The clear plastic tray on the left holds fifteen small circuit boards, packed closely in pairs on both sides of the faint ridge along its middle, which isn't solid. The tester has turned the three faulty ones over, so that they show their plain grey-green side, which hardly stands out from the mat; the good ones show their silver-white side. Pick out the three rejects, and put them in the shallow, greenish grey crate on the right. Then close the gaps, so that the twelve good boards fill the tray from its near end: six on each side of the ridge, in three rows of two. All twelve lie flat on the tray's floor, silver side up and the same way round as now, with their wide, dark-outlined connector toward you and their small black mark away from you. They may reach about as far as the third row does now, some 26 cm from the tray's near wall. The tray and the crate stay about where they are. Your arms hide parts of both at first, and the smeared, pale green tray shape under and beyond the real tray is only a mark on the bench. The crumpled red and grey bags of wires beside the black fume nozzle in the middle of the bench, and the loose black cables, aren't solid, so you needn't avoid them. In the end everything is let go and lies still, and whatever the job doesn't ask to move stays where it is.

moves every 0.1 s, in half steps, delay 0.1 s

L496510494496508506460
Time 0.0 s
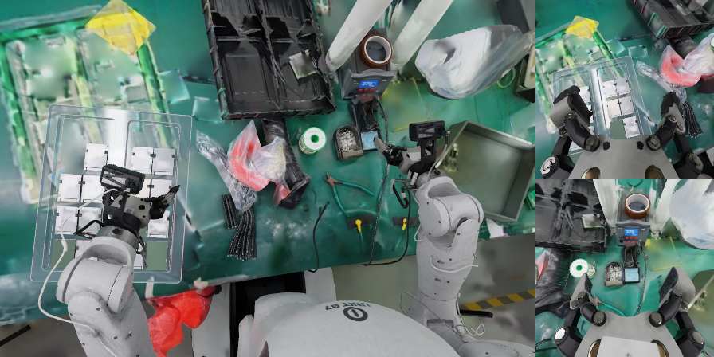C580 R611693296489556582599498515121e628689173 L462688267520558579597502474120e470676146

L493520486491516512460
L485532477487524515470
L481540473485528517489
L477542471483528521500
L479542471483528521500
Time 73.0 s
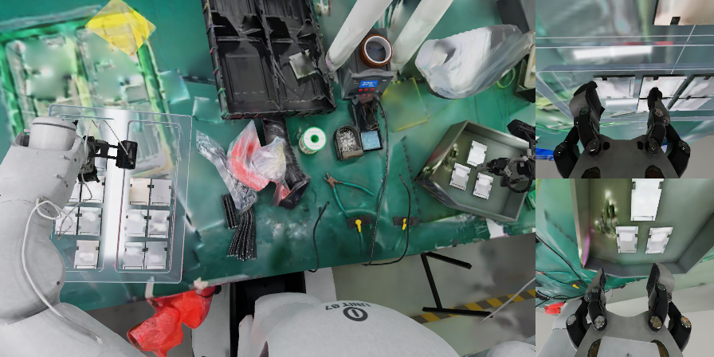C580 R689710271500600500595500468075e680631195 L419735280500600500495500400079e435619223

L491500514
L494500510
L493500512
L493502512e517504519
L494500508e517502517
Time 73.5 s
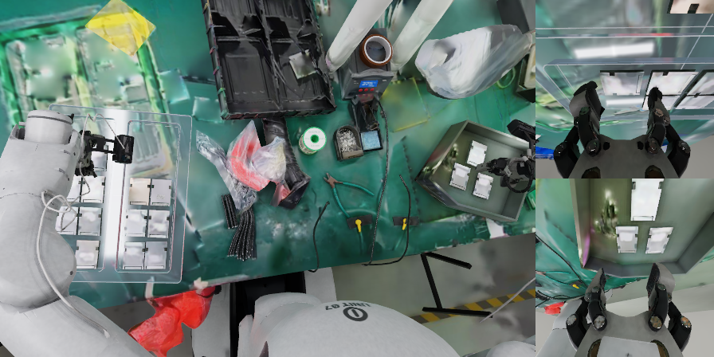C580 R689710271500600500595500468075e680631195 L418736282500600500495500400079e437620225

L494498506
L498496506
L502498506
L502498504
L502498504
L502498504
L502498504
L502498504
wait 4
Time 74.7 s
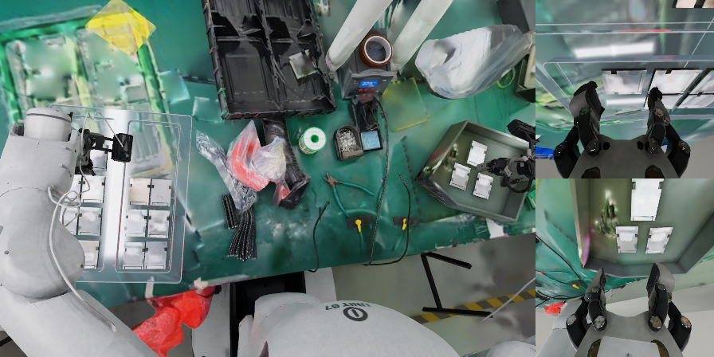C580 R689710271500600500595500468075e680631195 L417736283499600500495500400079e439621227

hold
L500508500
L500516500
L502520498
L502512498
L502510500
L502512500
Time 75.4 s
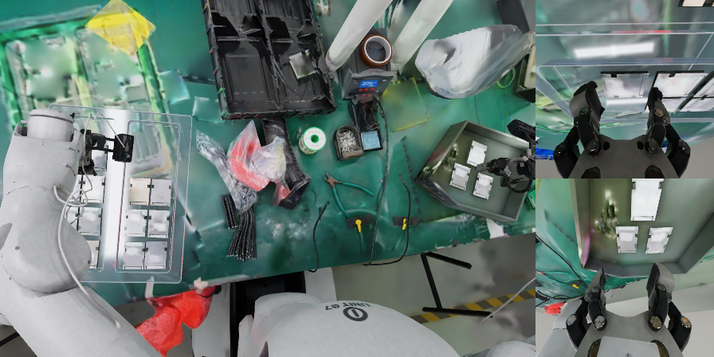C580 R689710271500600500595500468075e680631195 L417738283499600500495500400079e440623228

L502514498
L502514498
L502512498
L502508498500500498479e510504508
L502504500500500498479e510500508
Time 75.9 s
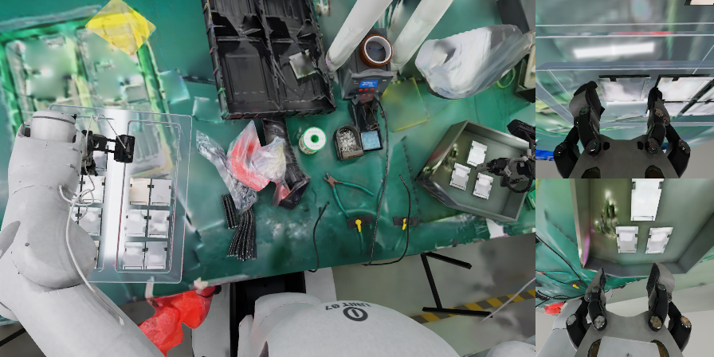C580 R689710271500600500595500468075e680631195 L418741283501600501495501400071e441625229

L494500498498502502487
L498500498498500502487
L498500498500500502487
hold
hold
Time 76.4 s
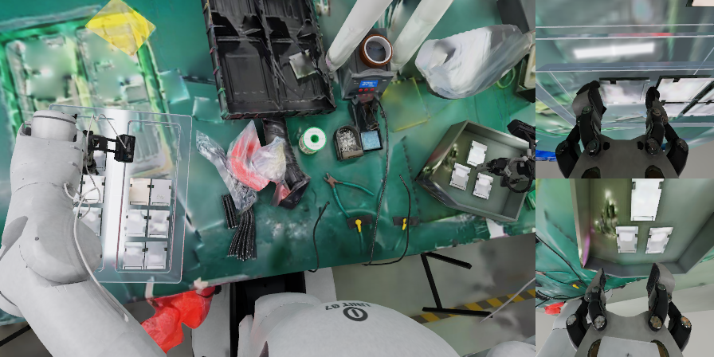C580 R689710271500600500595500468075e680631195 L417741283499600500495500400071e442624229

hold
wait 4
L500482500
L500462500
L491454478
L484458451
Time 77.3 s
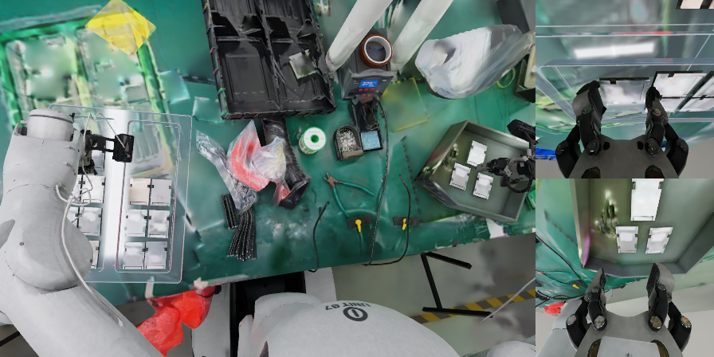C580 R689710271500600500595500468075e680631195 L417735282499600500495500400071e439619227

L486472449
L490486450
L487496439
L481500431
L483498433
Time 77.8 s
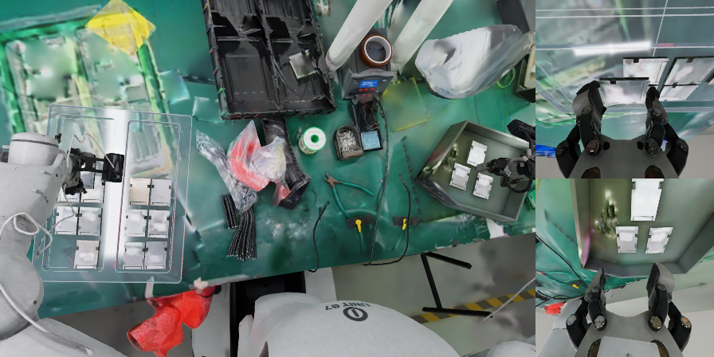C580 R689710271500600500595500468075e680631195 L412732267499600500495500400071e430610216

L483498433
L483500435
L483500435
L483500433
L483500435
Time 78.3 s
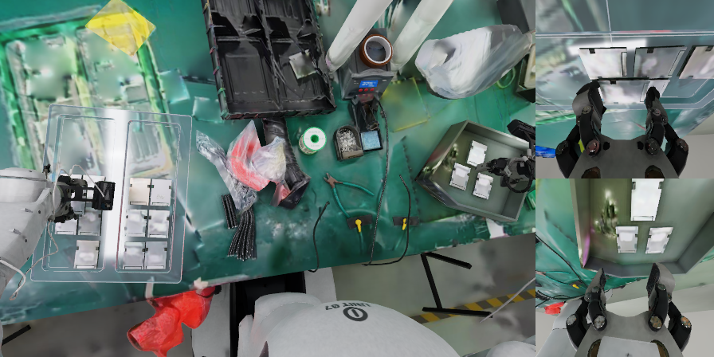C580 R689710271500600500595500468075e680631195 L407732250499600500494500400071e423608201

L485500435
L483498433
L485500435
L489500439
L490500444e504582368
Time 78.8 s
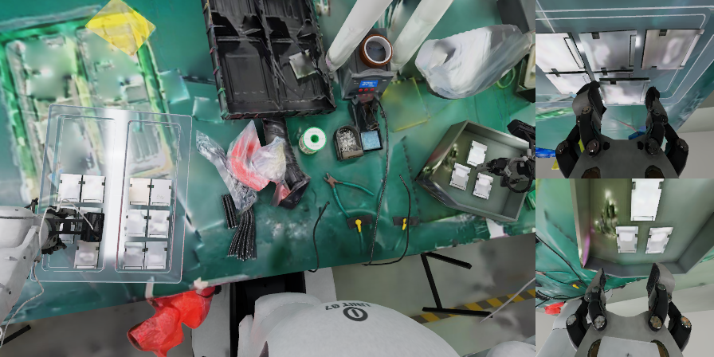C580 R689710271500600500595500468075e680631195 L402732232498600497492497400072e418613179

L486496447506494496490
L482508445
L490520456
L492522466e498484502
L489518471e496480510
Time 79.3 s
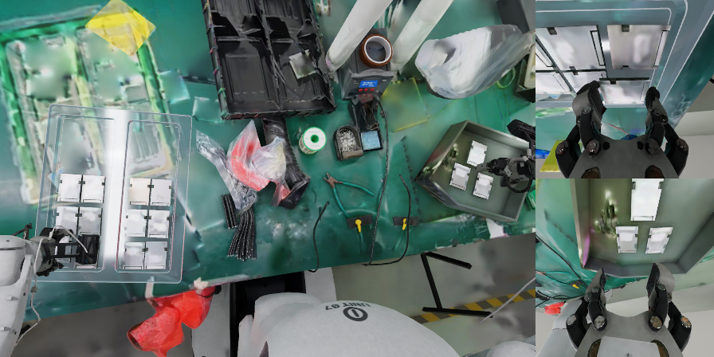C580 R689710271500600500595500468075e680631195 L400735222501600501495501400072e419622163

L489512473
L493514484
L496514496
L496514496
L496512498e495486528
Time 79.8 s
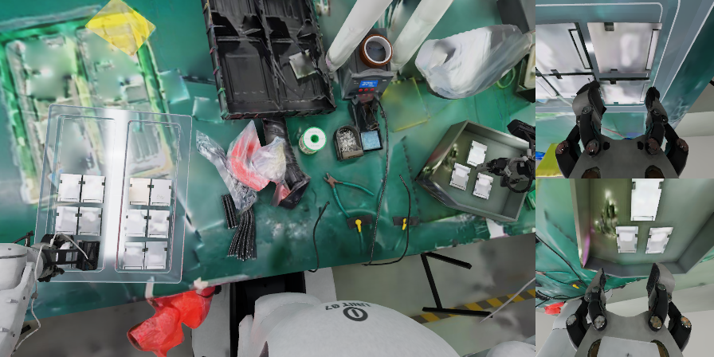C580 R689710271500600500595500468075e680631195 L399738220500600501495501400072e418619166

L496512498e495484532
L494512494
L494512494
L496508494498500500514
L496502496498500502507
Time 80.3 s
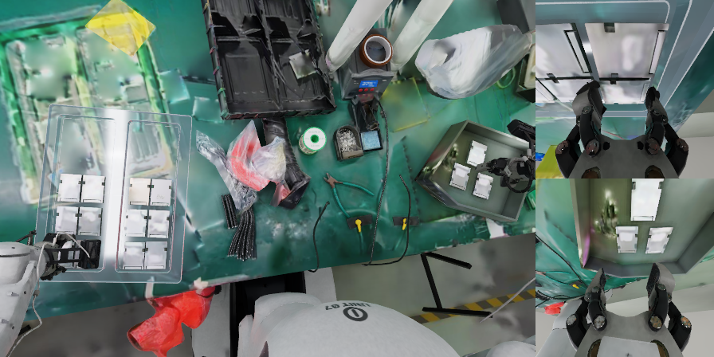C580 R689710271500600500595500468075e680631195 L399741219500600501495501400073e418617170

L496500496
hold
hold
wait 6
L502476500
L504450500
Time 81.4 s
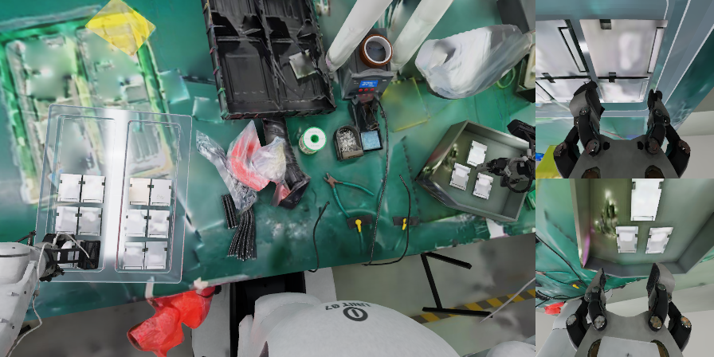C580 R689710271500600500595500468075e680631195 L399739218499600498494498400079e418617168

L525426515
L545414520e510488446
L551422524e508478464
L545436514
L526466507
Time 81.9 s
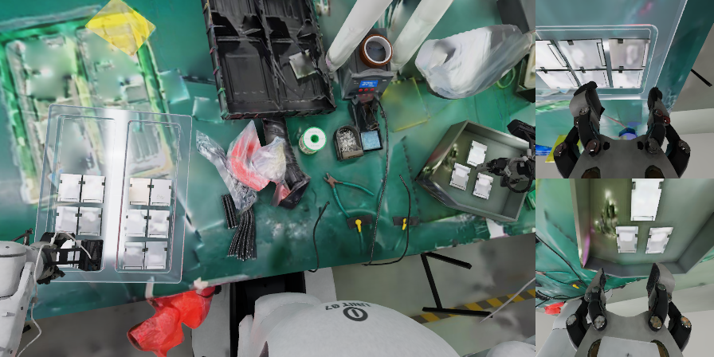C580 R689710271500600500595500468075e680631195 L408721222500600500495500400079e420616156

L508490500
hold
hold
hold
hold
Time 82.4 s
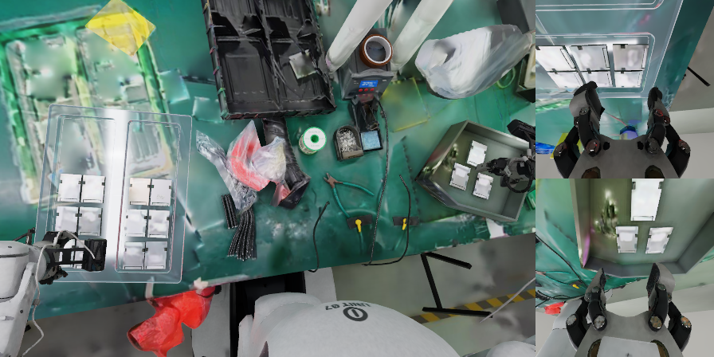C580 R689710271500600500595500468075e680631195 L409719222499600500495500400079e420614156

hold
hold
hold
hold
hold
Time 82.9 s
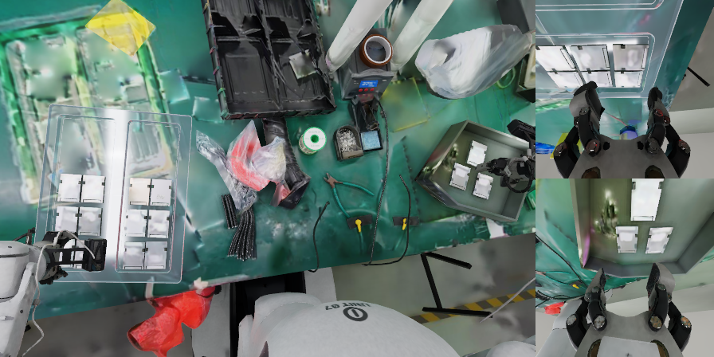C580 R689710271500600500595500468075e680631195 L409719222499600500495500400079e420614156

hold
hold
hold
hold
hold
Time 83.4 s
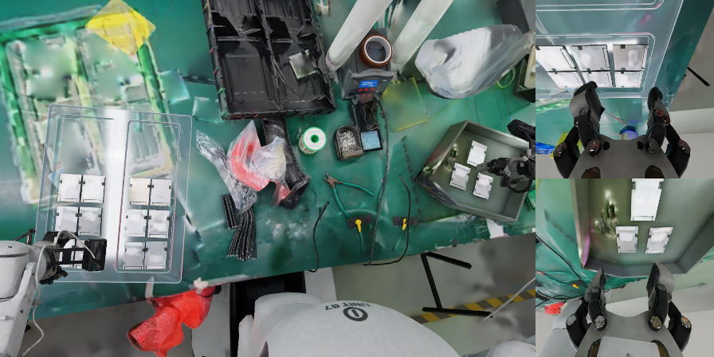C580 R689710271500600500595500468075e680631195 L409719222499600500495500400079e420614156

done
